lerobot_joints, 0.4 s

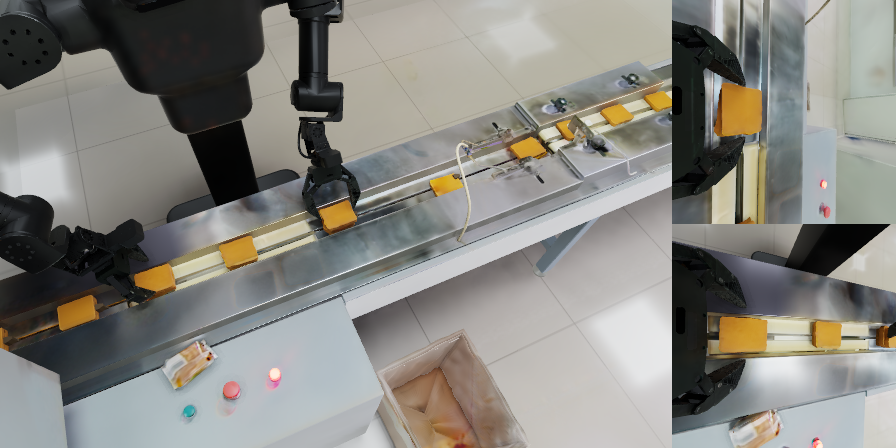R joints -17 -79 84 -114 -7 13 15, 127 -270 41, 1 39 -92, 100 -1 1, 95. L joints 55 21 -12 -110 17 3 19, 142 232 30, 67 1 -74, 1 -100 -1, 94. Camera 748 -39 1087, -48 21 -85, 40 92 0
{"right_j1.pos": -17.2, "right_j2.pos": -78.8, "right_j3.pos": 83.7, "right_j4.pos": -114.4, "right_j5.pos": -6.6, "right_j6.pos": 12.7, "right_j7.pos": 15.4, "right_grip.pos": 100, "left_j1.pos": 55.4, "left_j2.pos": 20.8, "left_j3.pos": -12.0, "left_j4.pos": -110.0, "left_j5.pos": 17.1, "left_j6.pos": 2.9, "left_j7.pos": 18.7, "left_grip.pos": 100}

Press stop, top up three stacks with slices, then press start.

{"right_j1.pos": -17.5, "right_j2.pos": -81.5, "right_j3.pos": 83.0, "right_j4.pos": -118.5, "right_j5.pos": -9.9, "right_j6.pos": 14.8, "right_j7.pos": 14.3, "right_grip.pos": 100, "left_j1.pos": 57.7, "left_j2.pos": 21.9, "left_j3.pos": -11.1, "left_j4.pos": -113.7, "left_j5.pos": 18.0, "left_j6.pos": 4.0, "left_j7.pos": 19.4, "left_grip.pos": 100}
